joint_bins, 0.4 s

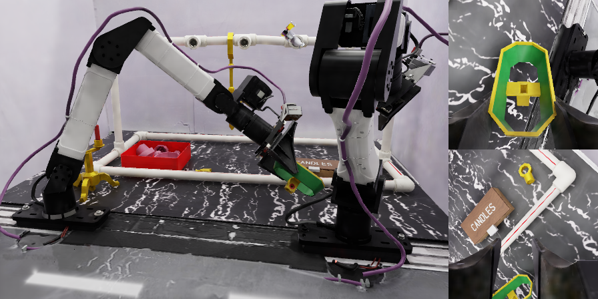R joints -22 52 50 -43 1 31, 242 -388 203, 65 -30 -70, -67 -65 -35, 40. L joints -62 117 76 1 28 -25, 162 -188 90, -9 -82 -56, -73 -33 60, 64. Camera -589 -155 383, 94 15 -31, 16 -99 0

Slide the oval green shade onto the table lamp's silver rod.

128 128 128 128 128 128 110 161 98 118 40 152 121 132
